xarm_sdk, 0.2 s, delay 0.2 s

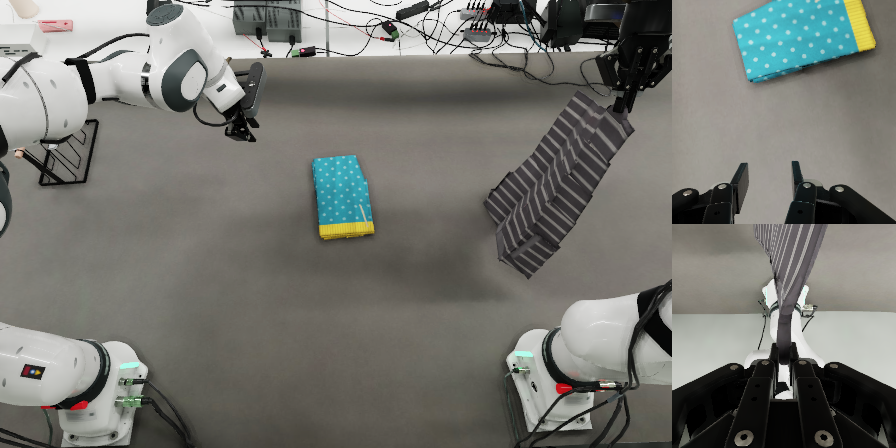R 392 -534 472, -68 3 -74, -3 -100 -1, 11. L 549 179 204, 0 -25 -97, -98 17 -4, 40. Camera -66 -7 1043, 39 -2 -92, -3 -100 1
right.set_servo_cartesian([391.8, -534.4, 472.4, -179.3, 42.5, -1.5])
right.set_gripper_position(109)
left.set_servo_cartesian([548.7, 179.4, 204.5, -177.7, -14.3, -100.4])
left.set_gripper_position(382)

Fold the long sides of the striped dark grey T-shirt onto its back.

right.set_servo_cartesian([372.1, -596.0, 424.3, -179.8, 37.0, 0.0])
right.set_gripper_position(0)
left.set_gripper_position(376)
